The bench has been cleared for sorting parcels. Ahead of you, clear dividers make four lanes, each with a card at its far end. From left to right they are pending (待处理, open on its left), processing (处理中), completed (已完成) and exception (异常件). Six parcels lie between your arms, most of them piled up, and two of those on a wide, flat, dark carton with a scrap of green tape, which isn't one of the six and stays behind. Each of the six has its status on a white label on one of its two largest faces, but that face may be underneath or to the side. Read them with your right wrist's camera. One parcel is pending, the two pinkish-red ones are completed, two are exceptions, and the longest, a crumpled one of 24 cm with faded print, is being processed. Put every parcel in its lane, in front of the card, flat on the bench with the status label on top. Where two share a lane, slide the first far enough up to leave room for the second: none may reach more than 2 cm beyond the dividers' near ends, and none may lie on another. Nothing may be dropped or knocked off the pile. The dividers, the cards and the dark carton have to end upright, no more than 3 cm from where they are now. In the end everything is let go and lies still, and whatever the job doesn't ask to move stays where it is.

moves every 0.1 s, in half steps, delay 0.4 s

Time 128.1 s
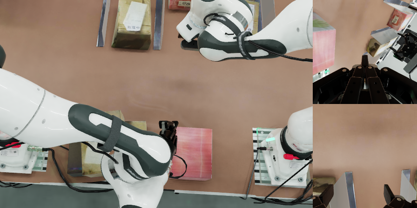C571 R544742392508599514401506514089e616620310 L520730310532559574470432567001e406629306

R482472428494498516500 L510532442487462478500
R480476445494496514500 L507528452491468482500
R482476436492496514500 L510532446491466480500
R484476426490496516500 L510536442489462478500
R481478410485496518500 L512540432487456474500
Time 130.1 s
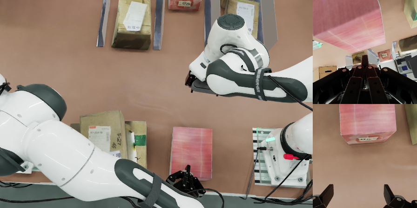C571 R546746340497597477401501515089e627620287 L530742275517562577408483534001e429655287

R443514456464492515500 L499544456502474488500
R441506464468492515500 L497540464502476490500
R439500472472494515500 L495538470502478492500
R437496478474496515500 L493534476500480494500
R437494480476496517500 L491534478500482494500
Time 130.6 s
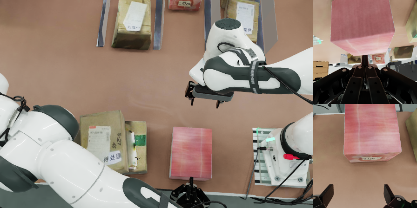C571 R546751330497592460401502512089e625619293 L532746267514560578403493522001e433667280

R439494482476496517500 L489532480502484494500
R439494482478496517500 L487532482502484494500
R442494484478496515500 L487532482502484494500
R442492490482496515500 L486530486502486496500
R442490494486498514500 L484528492502486498500
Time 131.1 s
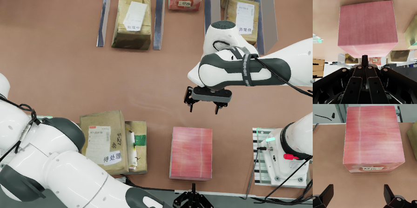C571 R546754325497587451401502510089e621619299 L534748262512560579401498517001e434675275

R442488498488498514500 L482526497502488500500
R444486500488498514500 L482524499502488500500
R444484500490498514500 L482524499502490500500
R444486500490498514500 L480524499502490500500
R452488501490500512500 L484522496502492500500
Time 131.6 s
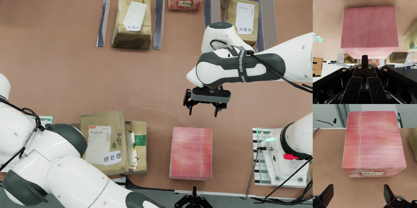C571 R545755323497585447400503509089e620619303 L535749260511560579401500514001e435680273

R468494501492500508500 L490516498
R484500500494500504500 L496506498
R496502500
L502496502
R504498498 L502494502
